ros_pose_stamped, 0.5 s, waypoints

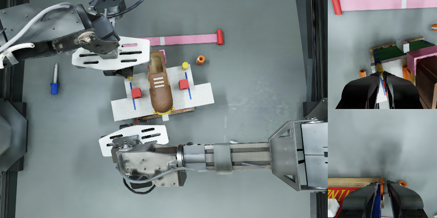R 28 71 39, 26 4 -96, -18 98 -1, 15. L 145 81 137, -8 -16 -98, 0 -99 16, 0. Camera 24 -4 714, 7 0 -100, 0 -100 -1
right_pose: {position: {x: 0.0276, y: 0.0710, z: 0.0391}, orientation: {x: -0.090, y: 0.987, z: 0.006, w: 0.134}}
right_gripper: {position: 0.0151}
left_pose: {position: {x: 0.1452, y: 0.0812, z: 0.1370}, orientation: {x: 0.996, y: -0.002, z: -0.042, w: 0.080}}
left_gripper: {position: 0.0000}

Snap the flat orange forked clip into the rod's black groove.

right_pose: {position: {x: 0.0148, y: 0.0681, z: 0.0782}, orientation: {x: -0.094, y: 0.987, z: 0.012, w: 0.131}}
right_gripper: {position: 0.0154}
left_pose: {position: {x: 0.1452, y: 0.0827, z: 0.1461}, orientation: {x: 0.996, y: -0.002, z: -0.041, w: 0.082}}
